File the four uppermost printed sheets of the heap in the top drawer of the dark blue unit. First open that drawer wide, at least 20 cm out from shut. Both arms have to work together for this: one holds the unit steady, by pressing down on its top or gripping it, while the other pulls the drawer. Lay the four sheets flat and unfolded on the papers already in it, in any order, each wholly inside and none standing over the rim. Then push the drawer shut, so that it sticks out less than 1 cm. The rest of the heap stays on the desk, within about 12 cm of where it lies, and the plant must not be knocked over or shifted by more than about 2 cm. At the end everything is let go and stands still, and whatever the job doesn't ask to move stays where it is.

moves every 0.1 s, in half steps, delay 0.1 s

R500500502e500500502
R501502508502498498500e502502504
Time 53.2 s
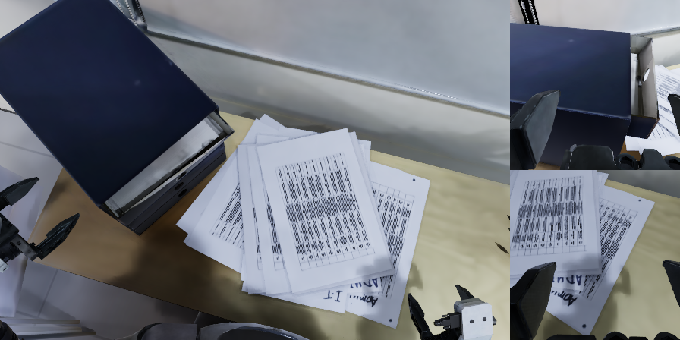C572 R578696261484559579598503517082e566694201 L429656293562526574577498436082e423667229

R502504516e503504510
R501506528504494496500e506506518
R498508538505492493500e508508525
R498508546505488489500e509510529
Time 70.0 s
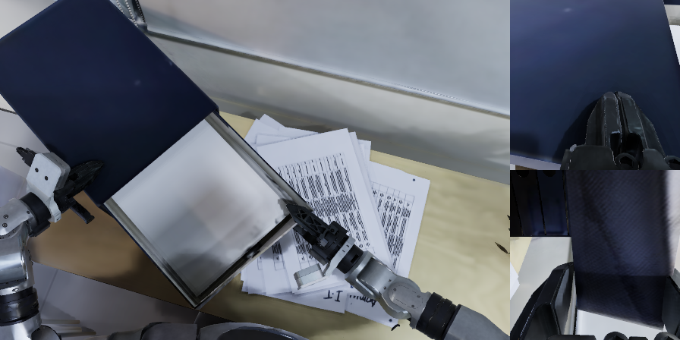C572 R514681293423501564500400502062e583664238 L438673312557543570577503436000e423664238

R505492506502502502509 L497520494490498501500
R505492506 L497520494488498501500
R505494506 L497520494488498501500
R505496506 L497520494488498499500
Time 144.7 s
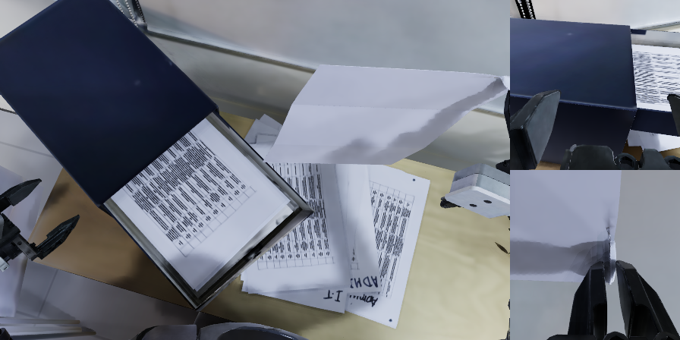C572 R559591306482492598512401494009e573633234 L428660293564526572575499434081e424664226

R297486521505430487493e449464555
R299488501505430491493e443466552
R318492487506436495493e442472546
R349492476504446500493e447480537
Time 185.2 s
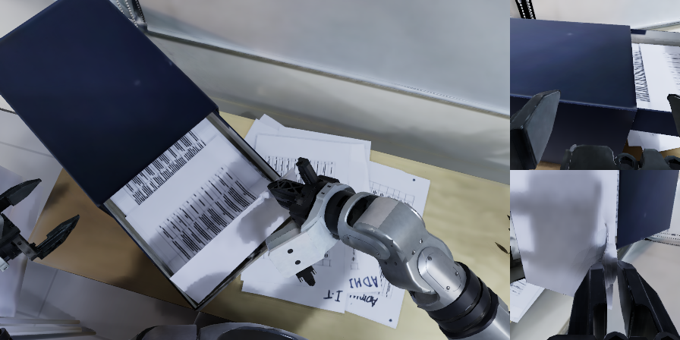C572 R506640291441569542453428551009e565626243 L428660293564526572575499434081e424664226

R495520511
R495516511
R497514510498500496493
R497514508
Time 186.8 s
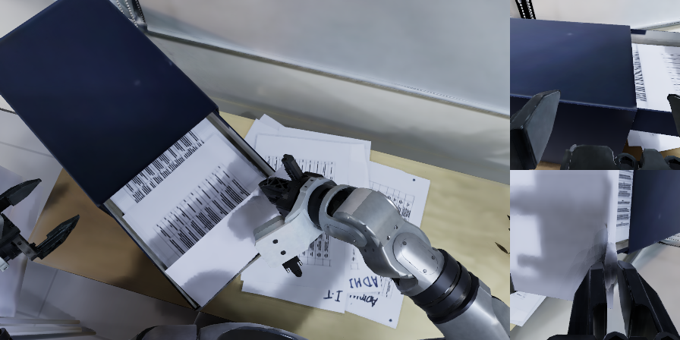C572 R503647293444573539450432554009e563626246 L428660293564526572575499434081e424664226

R501506506
R500504504
R500504504
R500502504
R500502504
hold
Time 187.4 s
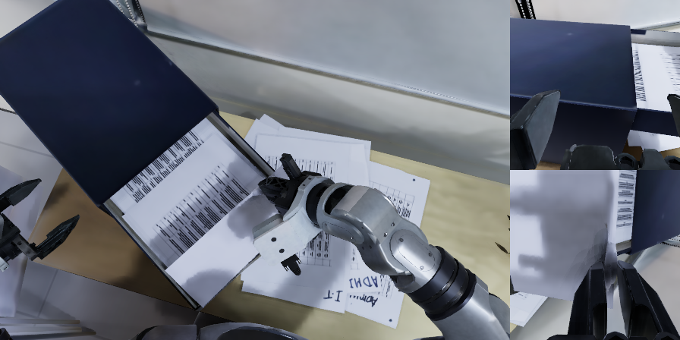C572 R503648294444574538449433554009e563626247 L428660293564526572575499434081e424664226

hold
hold
hold
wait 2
R493498507511500511493
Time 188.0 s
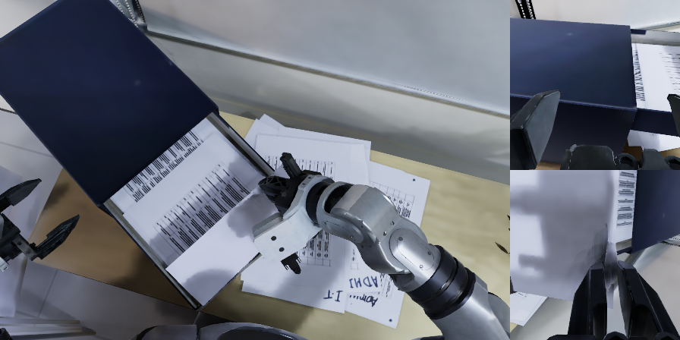C572 R503648294444574538449433554009e563626247 L428660293564526572575499434081e424664226

R487498513524500522493
R483500516531500527493
R481498514533500527492
R479496514533500529492
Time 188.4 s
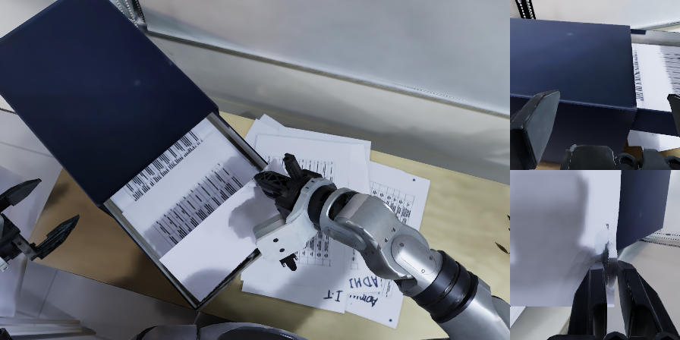C572 R501647297436560548459420545009e566628246 L428660293564526572575499434081e424664226

R479496514533498529492
R481496516533498529492
R481494516535498529492
R483494516535500529492
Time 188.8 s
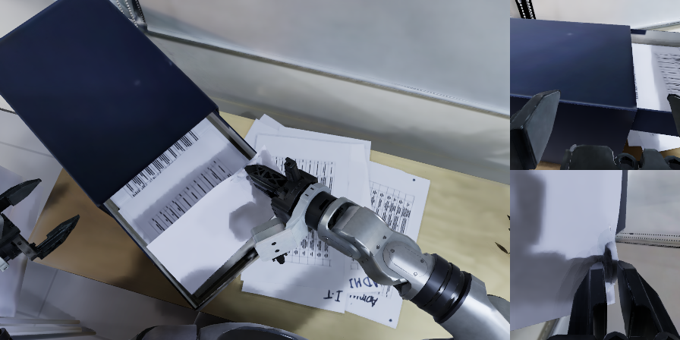C572 R498647300426536557476407528009e568632247 L428660293564526572575499434081e424664226

R483494514533500529493
R481496512533500529493
R481494512535500529492
R483494514535500529493
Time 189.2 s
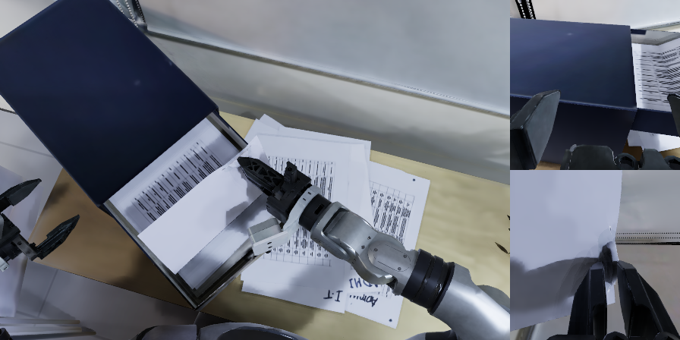C572 R495646304422510562494401509009e569635251 L428660293564526572575499434081e424664226

R483492514535500529492
R485490513535500529493
R485488511537500529492
R498496502515500509493
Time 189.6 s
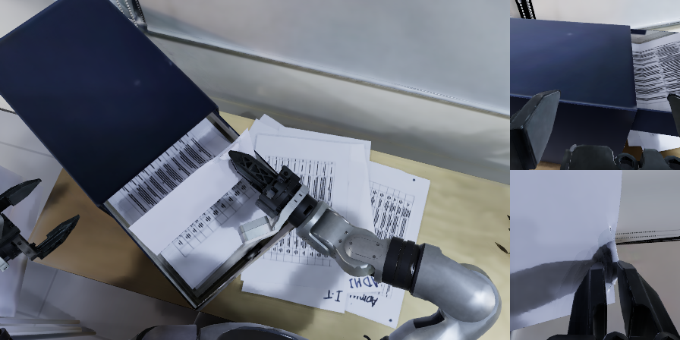C572 R491646307423484562513401490009e566639258 L428660293564526572575499434081e424664226

R509508491493500487493
R514516481477500474493
R508528475469496471493
R508532475467496471493
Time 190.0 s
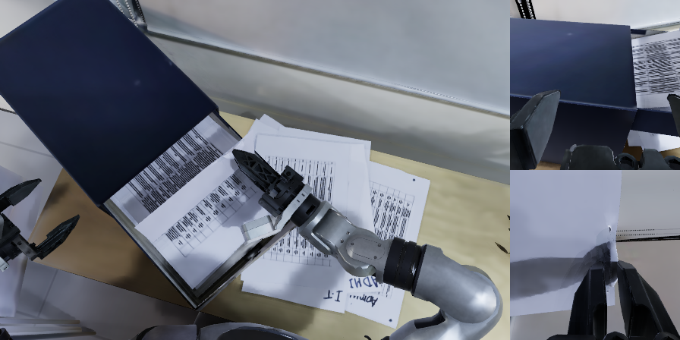C572 R493648307423490563506400493009e567639257 L428660293564526572575499434081e424664226

R510532475465498471493
R510534475465498469493
R512534475465498469493
R514532477467498471492
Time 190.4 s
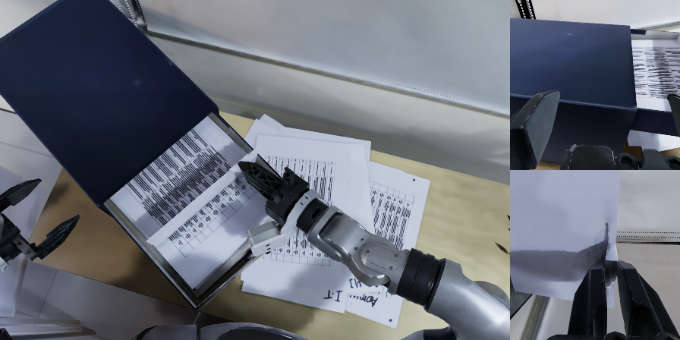C572 R495653303424517562488402512009e569635251 L428660293564526572575499434081e424664226

R516530480467500471492
R516530480467500471492
R518534480465500469493
R518538478465498469493
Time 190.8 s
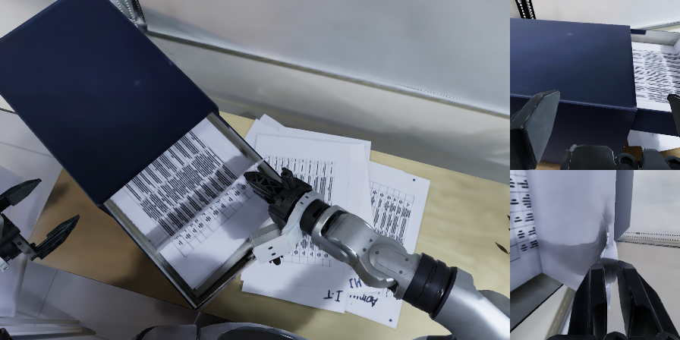C572 R498656300428540557473408529009e569633248 L428660293564526572575499434081e424664226

R520542476463498467493
R522546476461500466493
R520550474458500464492
R521554472456500462492
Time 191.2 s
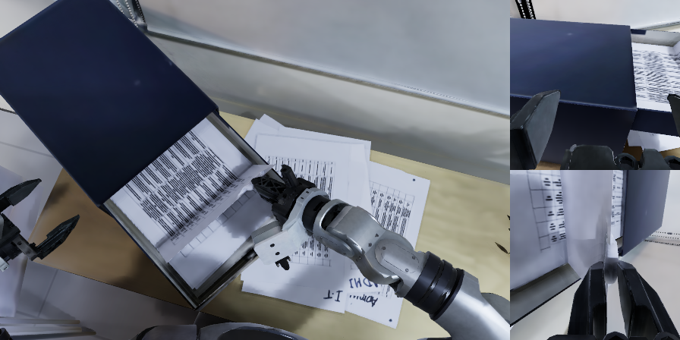C572 R501659298436559550460419543009e567630247 L428660293564526572575499434081e424664226

R523556470456500462492
R521546472461500466492
R521544472461500468491
R516544478469500475490
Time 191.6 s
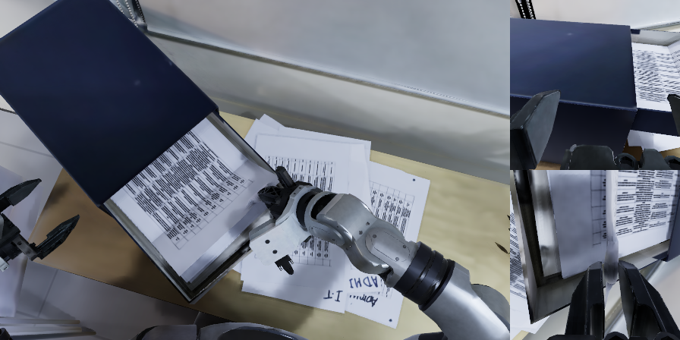C572 R504666295450579535445440559011e563628250 L428660293564526572575499434081e424664226

R511542485478500482490
R507542489485500487490
R505542491485500489490
R505538493487500491490
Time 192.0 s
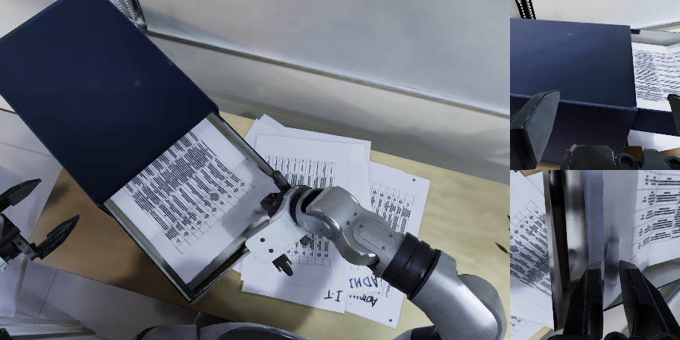C572 R505672293459588525440453565013e560628252 L428660293564526572575499434081e424664226

R506534495489500491490
R506522495493500493490
R506512497496500496514
R506510495496500496507
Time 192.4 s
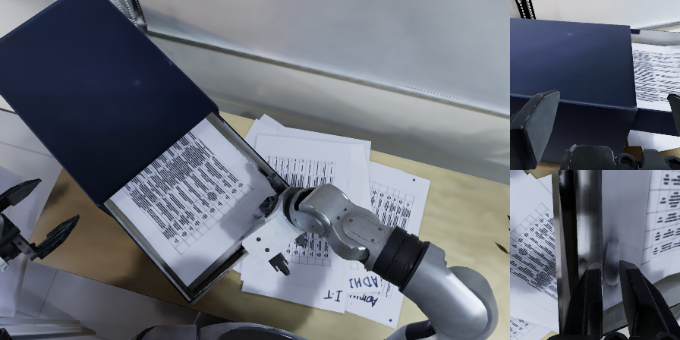C572 R505676292461590520438458566013e559628255 L428660293564526572575499434081e424664226

R508510495
R508510495
R506508495
R506506495
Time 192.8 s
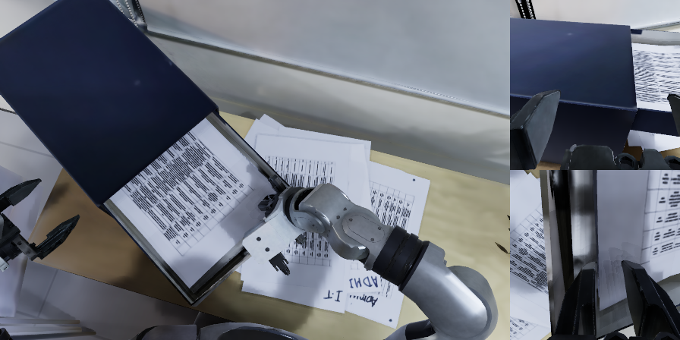C572 R505677292462590520438459566019e559629255 L428660293564526572575499434081e424664226

R504506496
R502504498
hold
R500488498502500502500
